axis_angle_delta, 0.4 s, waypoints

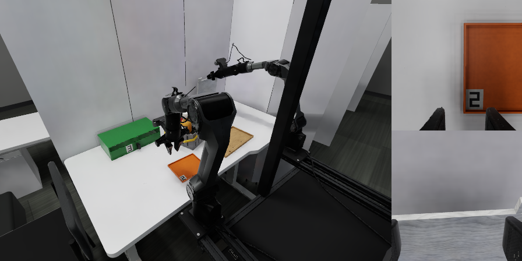R 601 -328 257, 92 -3 -40, -3 -100 0, 70. L 242 254 153, 14 -3 -99, -7 -100 2, 26. Camera -306 599 662, 64 -55 -54, -65 -76 0

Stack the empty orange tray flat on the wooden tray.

right position: 0.0 0.0 -0.1; rotation: 0.04 1.00 -0.06 0.2; gripper: 6.9
left position: 1.8 -0.8 -12.9; rotation: 0.19 0.98 -0.08 8.1; gripper: 2.6
